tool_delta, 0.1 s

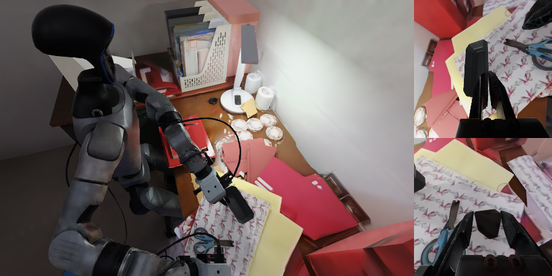R 41 565 1, 72 69 6, 1 8 -100, 45. L 55 527 164, 57 66 -49, -81 34 -48, 2. Camera 647, 0 80 60, 100 0 0

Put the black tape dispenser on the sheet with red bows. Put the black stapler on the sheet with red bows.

R493510500497499500455 L494501506500499503498
